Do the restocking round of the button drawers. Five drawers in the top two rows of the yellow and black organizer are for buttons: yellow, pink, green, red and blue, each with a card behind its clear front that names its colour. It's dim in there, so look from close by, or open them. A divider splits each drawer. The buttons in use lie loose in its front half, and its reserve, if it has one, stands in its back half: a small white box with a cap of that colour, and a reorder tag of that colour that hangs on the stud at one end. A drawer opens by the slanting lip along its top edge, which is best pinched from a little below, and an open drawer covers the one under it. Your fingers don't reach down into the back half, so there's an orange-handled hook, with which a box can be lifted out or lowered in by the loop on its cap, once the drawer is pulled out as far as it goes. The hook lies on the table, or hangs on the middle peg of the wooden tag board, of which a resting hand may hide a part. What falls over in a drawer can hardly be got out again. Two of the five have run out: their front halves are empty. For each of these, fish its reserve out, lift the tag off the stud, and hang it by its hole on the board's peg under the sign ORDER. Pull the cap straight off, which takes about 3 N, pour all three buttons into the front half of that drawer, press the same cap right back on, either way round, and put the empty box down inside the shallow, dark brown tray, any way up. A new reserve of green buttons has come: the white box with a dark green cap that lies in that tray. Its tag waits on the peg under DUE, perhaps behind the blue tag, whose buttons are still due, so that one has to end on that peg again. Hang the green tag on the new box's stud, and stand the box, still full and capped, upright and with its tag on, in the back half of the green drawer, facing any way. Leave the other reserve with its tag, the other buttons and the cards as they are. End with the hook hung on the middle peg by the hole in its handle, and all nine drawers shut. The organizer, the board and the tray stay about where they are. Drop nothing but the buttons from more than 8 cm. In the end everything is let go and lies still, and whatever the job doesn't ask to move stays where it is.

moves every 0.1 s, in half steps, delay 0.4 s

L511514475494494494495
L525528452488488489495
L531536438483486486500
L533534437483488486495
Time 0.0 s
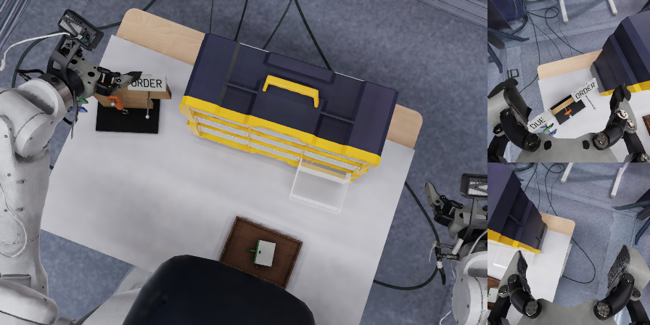C580 R604764291506556583600500492121e584743163 L445761352548557567582500442120e406755237

L531536438485488486495
L531536438485486486500
L531536438483486486494
L531534440485486486495
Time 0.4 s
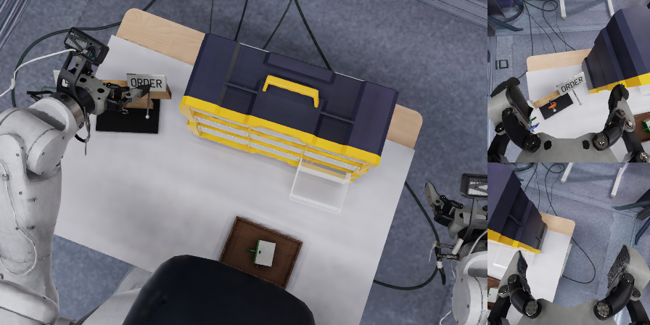C580 R604764291506556583600500492121e584743163 L449766344547558566586489450116e411756229

L532534442485486486500
L534538441483486486494
L534538443483486486494
L534536443485486486500
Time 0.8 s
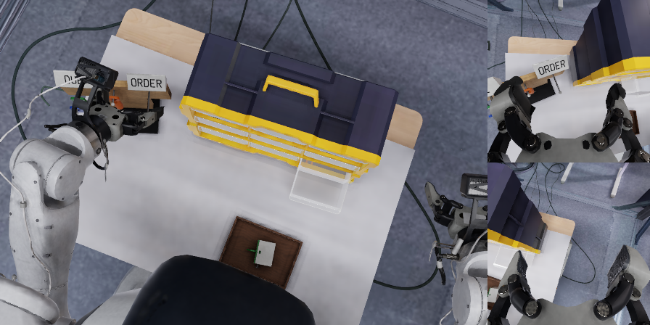C580 R604764291506556583600500492121e584743163 L454772333546561565588477459110e417756217

L537536446486486488494e503476451
L539540446483486486495e490478457
L538540448484488488500
L539542450484486488495
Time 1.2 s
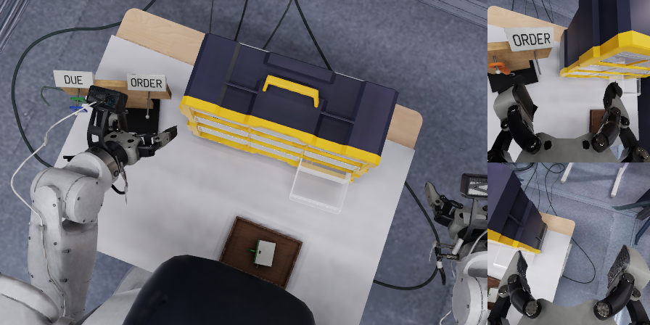C580 R604764291506556583600500492121e584743163 L460779322545563563589464472103e424753205

L544544453484484488495e497482471
L542544455482486489500e483486480
L544546454482488491494
L546544458484484488495
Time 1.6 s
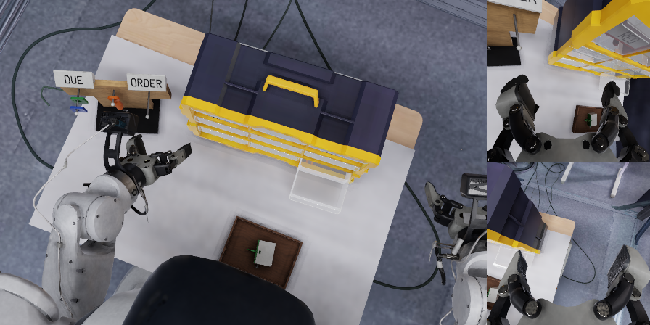C580 R604764291506556583600500492121e584743163 L467786312544565562588454486098e426748196

L547544458484486488500e499492490
Re500500500 L528526474489492493494e468502504
L528528474490494495494
Re500500500 L520520485494494495500e489502504
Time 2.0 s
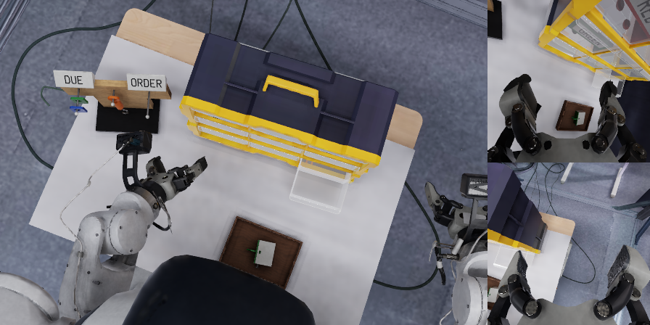C580 R604764291506556583600500492121e584743163 L476796304542569559584446504091e427745191

Re500500500 L513510489e474506510
L520520483493494498500
Re500500500 L523518486492494496500e494504508
Re500500500 L514508491e477508514
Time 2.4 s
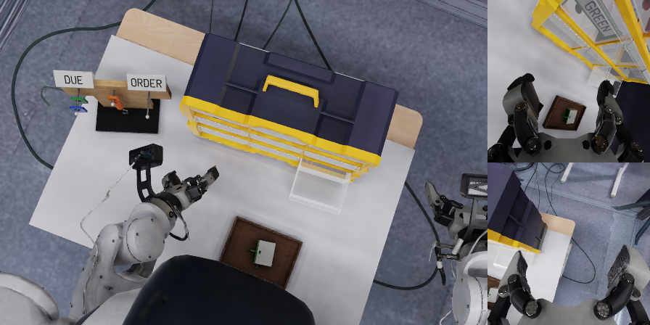C580 R604764291506556583600500492121e584743163 L483802298541571557580442515085e427744190

L514514491496494499500
Re500500500 L516512491495494497495e494504506
Re500500500 L512506492497500497495e477508514
Re500500500 Le470508518
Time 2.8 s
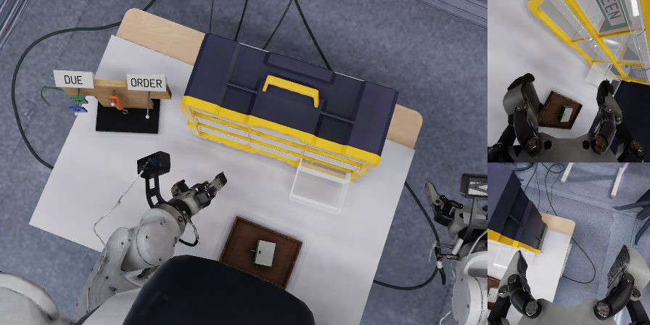C580 R604764291506556583600500492121e584743163 L486805295541573555578441521085e425745191

L520518485492492496500
Re500500500 L520516485492492496500e508504504
Re500500500 L515508489e487506512
Re500500500 Le474510519
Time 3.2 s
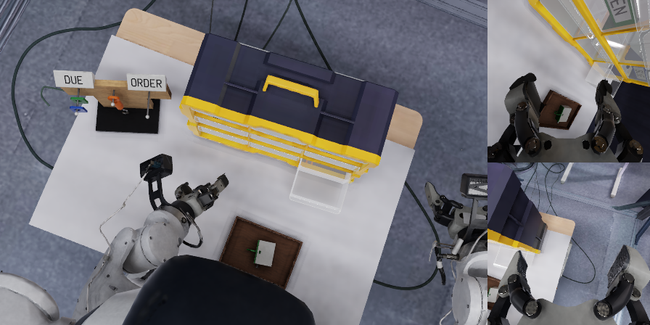C580 R604764291506556583600500492121e584743163 L487807294540574554576440524081e421746193

Re500500500 Le476508518
Re500500500 Le478508517
L520518485491492497500
Re500500500 L520518485491492497500e517504501
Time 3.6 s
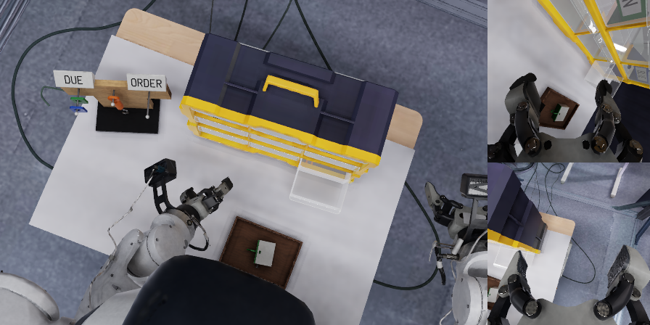C580 R604764291506556583600500492121e584743163 L490809292540575553574440529080e420747195

L519510488492496496500
Re500500500 L506504498e498504507
Re500500500 L506502498e489504512
Re500500500 Le480506517
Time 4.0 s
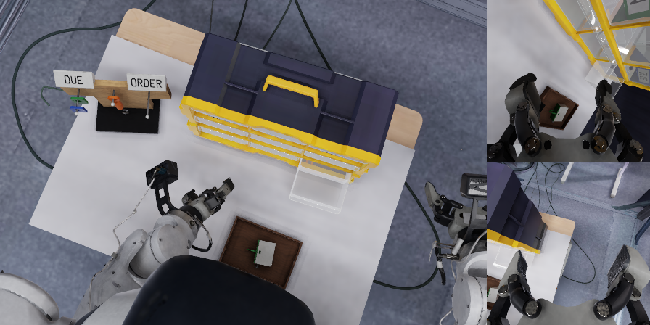C580 R604764291506556583600500492121e584743163 L490810292538576553573440532080e418748197

Re500500500 Le480506517
Re500500500 Le480506517
Re500500500 Le480506517
L517516482489492497500
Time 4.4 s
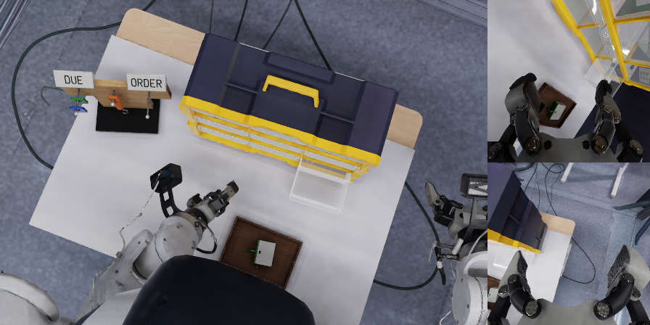C580 R604764291506556583600500492121e584743163 L493812290539577551571440536080e418749198

Re500500500 L517516482489492497500e520502498
Re500500500 L512506490e502504506
Re500500500 Le486506515
Re500500500 Le483506518
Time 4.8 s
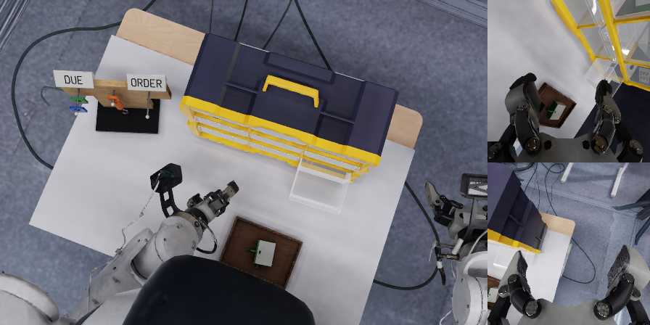C580 R604764291506556583600500492121e584743163 L493812290538577551571440538080e414750201

Re500500500 Le483506518
Re500500500 Le485506519
L518514484489490497500
Re500500500 L518514484489490497500e524504497
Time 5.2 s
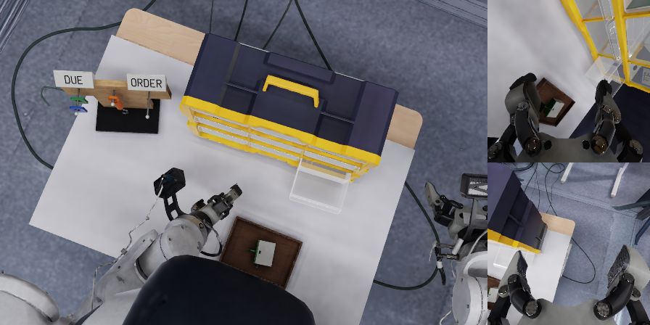C580 R604764291506556583600500492121e584743163 L495814288538579549569441542080e415750202

Re500500500 L512506492e502504508
Re500500500 Le486504517
Re500500500 Le485504517
hold
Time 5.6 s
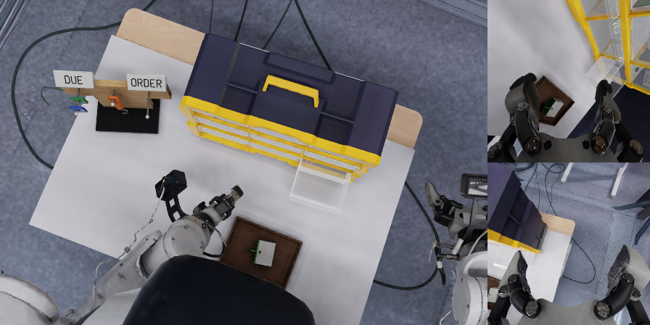C580 R604764291506556583600500492121e584743163 L496815287537580548568442545080e414751204

hold
hold
hold
L502500499e499500503
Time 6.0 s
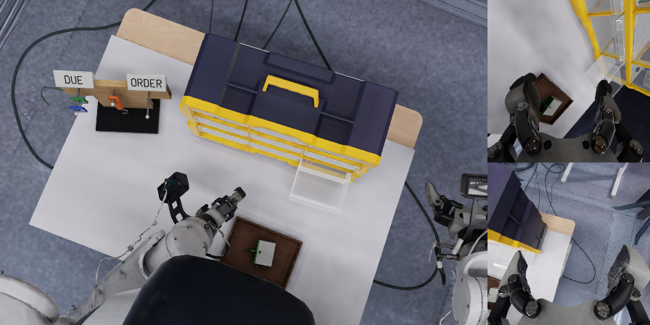C580 R604764291506556583600500492121e584743163 L497815286537581546566442548080e414752206

L508498499501500497500e499502504
L515496500500500494500e500502506
L521494500497498490500e499504511
L526492502496496489500e501506516
L532490502496496489500e502508518
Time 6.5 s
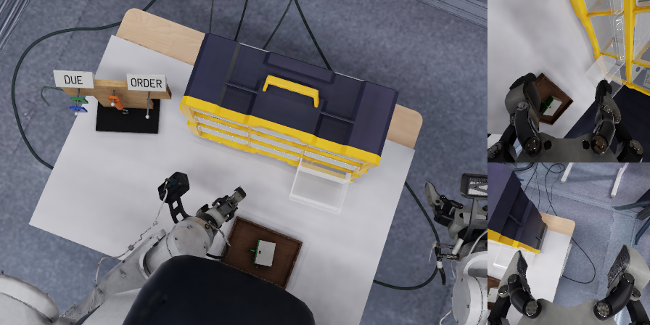C580 R604764291506556583600500492121e584743163 L497815286537581546566442548080e413752206

L536490501496496487500e501508523
L538488501495494483500e500508525
L535490499491492484500e500508525
L535492497489492485500e501508529
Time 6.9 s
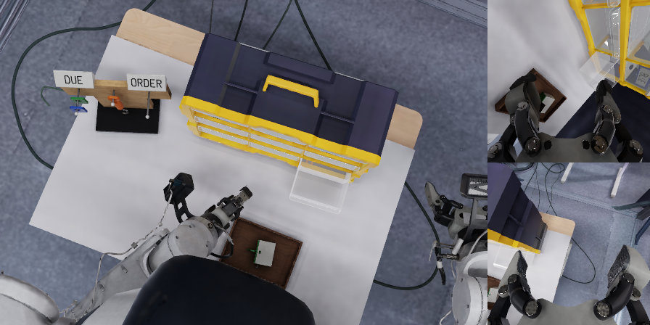C580 R604764291506556583600500492121e584743163 L501814286541579545562439550080e413752208

L537494497489492485500e501508531
L532498494488490487500e500508534
L529500491484490488500e501508535
L526502490482490491500e501506535
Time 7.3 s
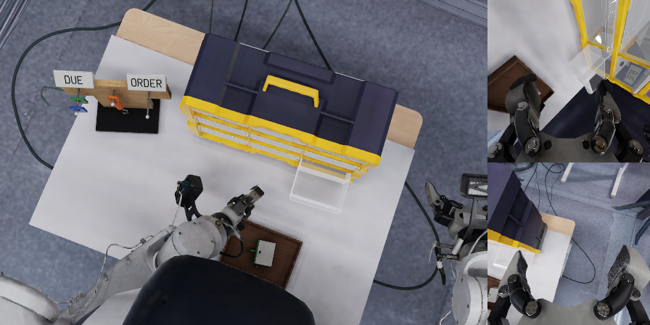C580 R604764291506556583600500492121e584743163 L509812285548577542550436558080e413754214

L522506489481490493500e503506537
L518510484479490494500e501506537
L513514481479490498500e501504537
L507518477477490501500e501504537
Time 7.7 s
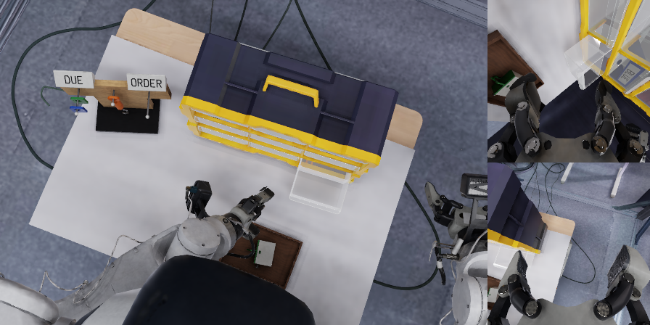C580 R604764291506556583600500492121e584743163 L516812283552577537539440570080e413756221

L505518475476490503500e501502535
L498522473477492505500e501502535
L495520472477494505500e500500534
L488522470476494510500e500500532
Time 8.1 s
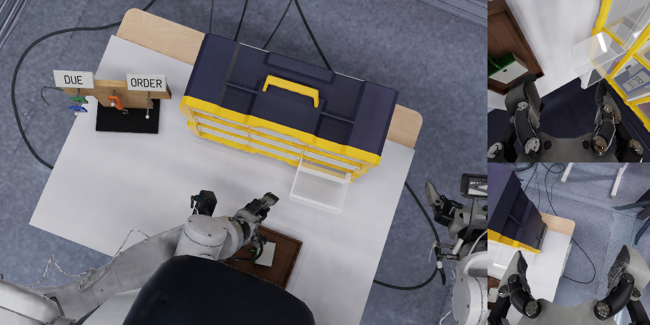C580 R604764291506556583600500492121e584743163 L519815278552581527531452582080e413757228

L487520471478494511500e501500531
L485518471480496510500e501498529
L483516472480496510500e500498527
L481514474483496512500e502498525
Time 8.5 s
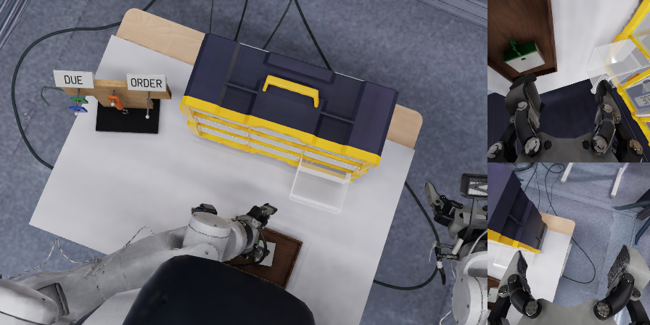C580 R604764291506556583600500492121e584743163 L518820271547587514528471591080e414757235

L483512478485498511500e502498520
L485508480486498509500e502498518
L487506485490498507500e500498515
L491506490494500506500e501498510
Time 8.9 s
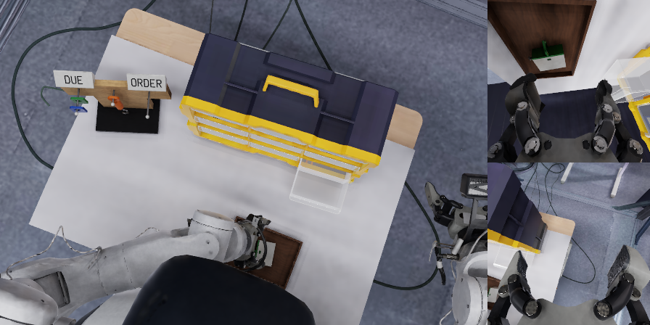C580 R604764291506556583600500492121e584743163 L514824264540592501526488596080e414757240

L494502495e502500506
L497500499e501500502
hold
hold
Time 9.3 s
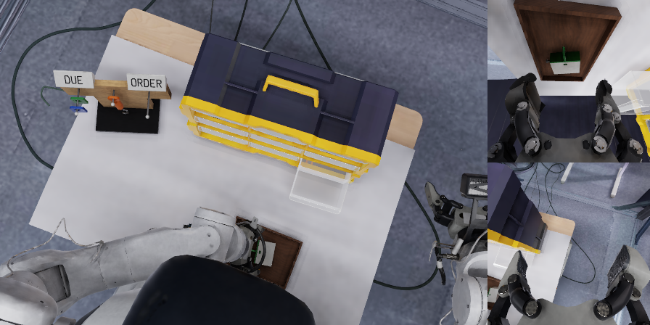C580 R604764291506556583600500492121e584743163 L512825260534594493526498597080e414756243

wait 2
L509522495498498501491
L517540493498498501491
L517540493500500500495
L510522497
L508518498
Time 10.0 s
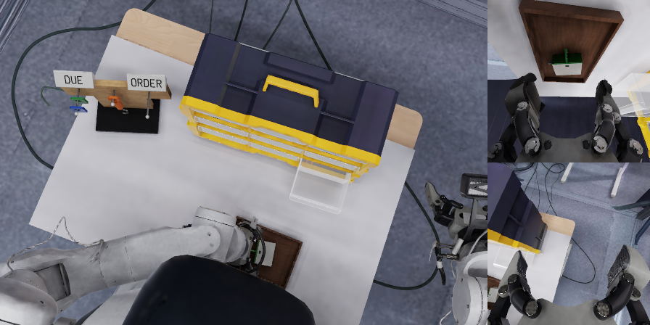C580 R604764291506556583600500492121e584743163 L511826259533594491525500597079e414756244

L510520499
L510520499
L508516499
L508514499
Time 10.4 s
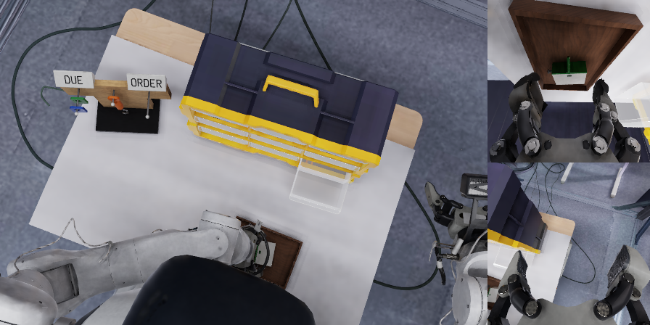C580 R604764291506556583600500492121e584743163 L513833258533594491525500597072e417757244

L508512499
L508512499
L506512500
L504508501
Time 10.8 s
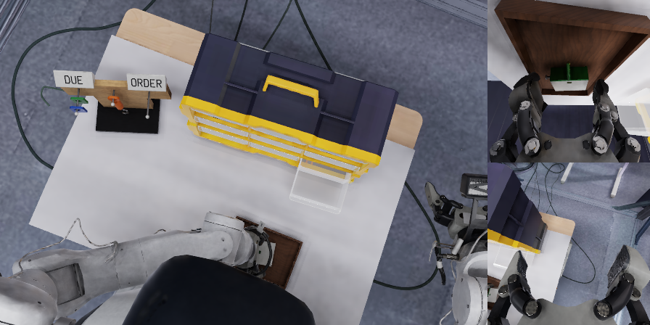C580 R604764291506556583600500492121e584743163 L515837258533594491525500597072e419757244

L504504501500500500460
L504500501500500500460
L503498501500500500460
L503498501500500500460
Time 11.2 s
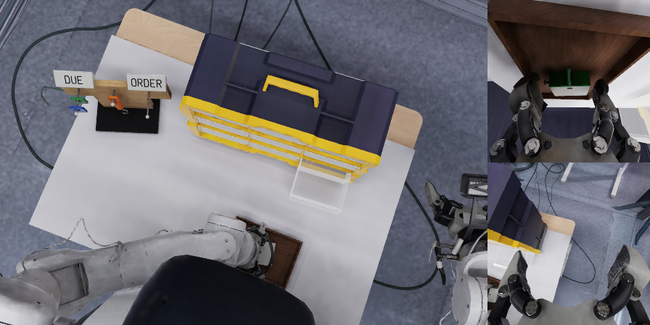C580 R604764291506556583600500492121e584743163 L516839257533594491525500597072e421757244

L503498501500500500460
hold
hold
hold
